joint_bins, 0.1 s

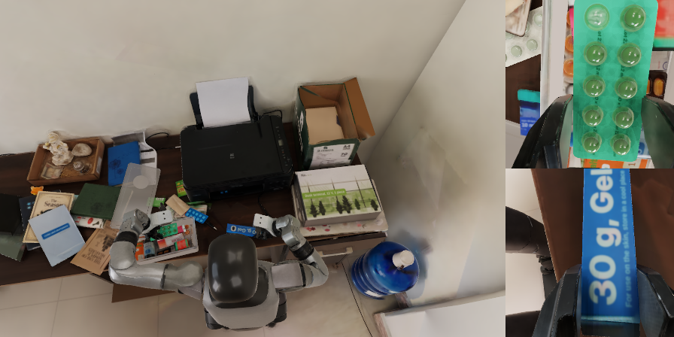R joints -18 -35 16 -33 -7 54 71, 214 -62 60, 12 67 -74, 98 -20 -2, 31. L joints -92 101 -107 6 -36 2 -64, 226 294 89, 4 -24 -97, -97 -24 2, 41. Camera -158 -34 1131, 52 -3 -85, -6 -100 0

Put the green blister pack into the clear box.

129 129 127 128 126 127 129 0 128 128 128 128 128 128 128 107
